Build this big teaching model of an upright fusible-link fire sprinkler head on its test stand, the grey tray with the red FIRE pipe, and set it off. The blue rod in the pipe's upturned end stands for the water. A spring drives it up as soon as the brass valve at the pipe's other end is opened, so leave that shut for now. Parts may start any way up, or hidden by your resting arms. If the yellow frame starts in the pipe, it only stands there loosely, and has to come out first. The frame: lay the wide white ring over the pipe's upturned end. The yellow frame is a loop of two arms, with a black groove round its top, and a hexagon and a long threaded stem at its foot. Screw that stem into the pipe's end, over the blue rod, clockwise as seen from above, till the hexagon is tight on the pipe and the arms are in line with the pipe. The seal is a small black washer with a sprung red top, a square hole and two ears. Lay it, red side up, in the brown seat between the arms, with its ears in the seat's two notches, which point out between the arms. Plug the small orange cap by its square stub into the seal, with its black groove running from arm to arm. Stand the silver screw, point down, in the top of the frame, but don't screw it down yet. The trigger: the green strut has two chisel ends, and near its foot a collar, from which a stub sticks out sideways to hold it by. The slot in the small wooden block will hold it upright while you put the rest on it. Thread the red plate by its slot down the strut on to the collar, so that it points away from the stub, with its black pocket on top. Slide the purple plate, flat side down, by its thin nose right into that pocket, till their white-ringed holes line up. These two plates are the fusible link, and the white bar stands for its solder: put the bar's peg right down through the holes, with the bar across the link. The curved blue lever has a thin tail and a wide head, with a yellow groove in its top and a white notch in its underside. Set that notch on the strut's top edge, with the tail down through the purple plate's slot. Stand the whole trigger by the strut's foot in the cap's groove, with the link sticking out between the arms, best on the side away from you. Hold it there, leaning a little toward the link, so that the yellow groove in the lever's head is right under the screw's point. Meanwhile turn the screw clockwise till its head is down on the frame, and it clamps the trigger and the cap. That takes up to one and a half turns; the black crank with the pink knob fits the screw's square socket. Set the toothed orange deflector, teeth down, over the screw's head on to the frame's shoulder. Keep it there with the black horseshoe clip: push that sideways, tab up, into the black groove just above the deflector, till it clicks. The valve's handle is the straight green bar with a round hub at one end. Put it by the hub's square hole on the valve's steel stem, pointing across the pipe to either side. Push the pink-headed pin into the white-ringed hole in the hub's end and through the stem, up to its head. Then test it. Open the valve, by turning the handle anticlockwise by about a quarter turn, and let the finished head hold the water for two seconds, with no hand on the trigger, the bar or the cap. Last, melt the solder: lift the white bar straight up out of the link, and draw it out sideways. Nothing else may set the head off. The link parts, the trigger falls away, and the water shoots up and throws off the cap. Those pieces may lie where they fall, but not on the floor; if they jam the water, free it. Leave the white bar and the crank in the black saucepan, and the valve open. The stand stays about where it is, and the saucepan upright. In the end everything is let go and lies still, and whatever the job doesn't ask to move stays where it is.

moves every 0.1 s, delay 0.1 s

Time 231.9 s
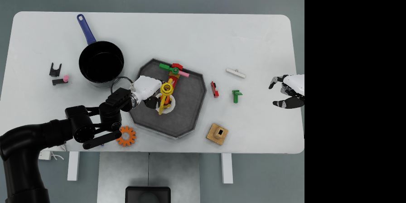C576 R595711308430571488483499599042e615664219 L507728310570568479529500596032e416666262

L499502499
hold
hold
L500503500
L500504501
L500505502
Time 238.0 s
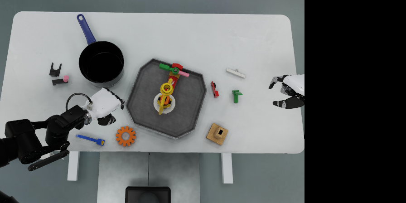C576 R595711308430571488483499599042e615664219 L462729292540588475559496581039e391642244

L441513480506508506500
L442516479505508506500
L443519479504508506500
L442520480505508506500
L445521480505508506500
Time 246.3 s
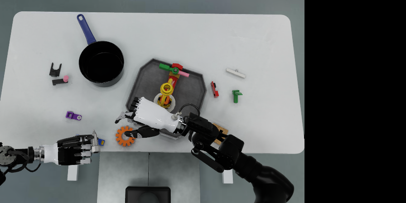C576 R474700279415522452451433556043e584701238 L454710273572467561548588492014e380648230

L513501502484487482490
L514500502485487482490
L515500504486486482490
L515500504486486482490
L515500504486486483490
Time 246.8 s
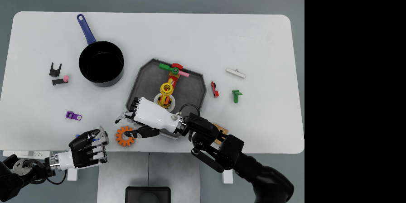C576 R474700279415521452451433556043e584701238 L460708278540465585576564491014e382658234

L514501504487486484490e501531494
L512501503490489487490e499529490
L507509500489490490490
L507505502492492492490
L508501501495495493490
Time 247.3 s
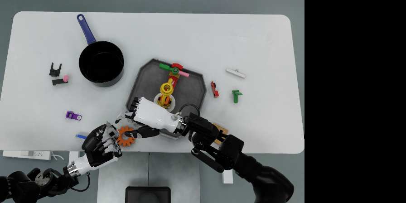C576 R474700279415521452451433556043e584701238 L464708281515472595589546500014e383669233

L504501500497497496490e499512492
L502501499e497507491
L499505496
L500502498
L500501498
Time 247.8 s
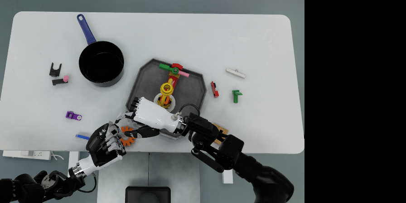C576 R474700279415521452451433556042e584701238 L466708282510474596591541502014e383673232

L500501498
L500501498
L501501498
L501501498
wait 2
R495501498
R489502496500498499500
R488502494
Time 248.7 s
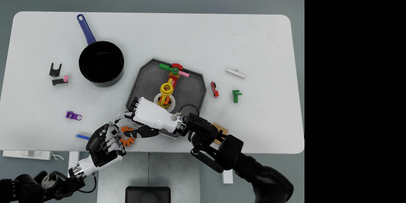C576 R472701278415522451451434556042e583701238 L466708282510474596591541502014e383673232

R491501496
R492502496
R492501496
R495501497
R498500498
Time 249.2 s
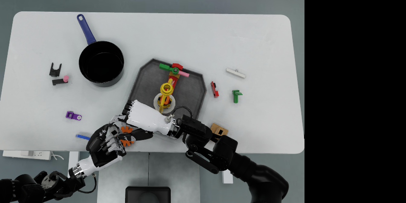C576 R469702276416522451450434555042e581702239 L466708282510474596591541502014e383673232

hold
hold
R499500500501500500460
R499500500501500500460
R499500500500500500481
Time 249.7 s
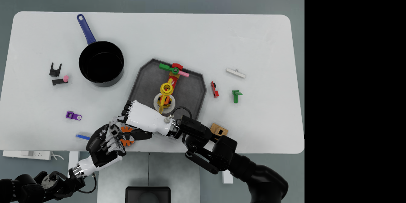C576 R469702276416522451450433555024e581702239 L466708282510474596591541502015e383673232

R499500500500500500481
R499500499500500500481
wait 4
L500500500500500500518
L500500500500500500518
L500500500500500500513
